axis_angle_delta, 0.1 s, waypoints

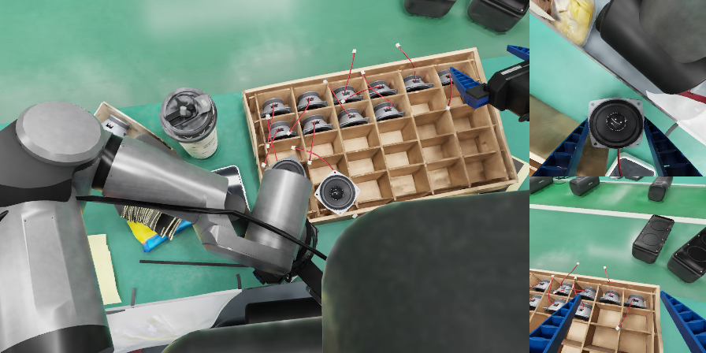R 431 -312 226, 75 23 -62, 29 -96 -1, 101. L 158 25 51, -13 -12 -98, -66 75 0, 66. Camera 122 70 873, 23 -2 -97, -9 -100 0

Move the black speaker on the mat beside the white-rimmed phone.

left position: 0.0 0.4 -1.3; rotation: 0.73 -0.47 -0.50 0.2; gripper: 5.0
